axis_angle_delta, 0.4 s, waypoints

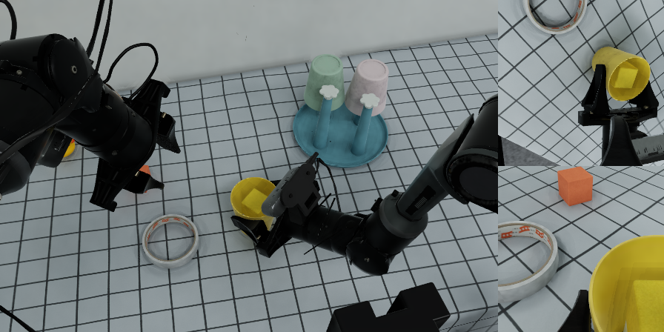R 333 -18 60, 71 59 -38, 64 -77 1, 72. L 294 109 260, 22 -35 -91, 71 -59 39, 40. Camera -75 100 730, 58 -16 -80, -26 -97 0

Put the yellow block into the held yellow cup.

right position: 0.3 -0.2 -0.1; rotation: 0.45 0.06 -0.89 0.9; gripper: 6.5
left position: 0.0 0.0 0.0; gripper: 4.0
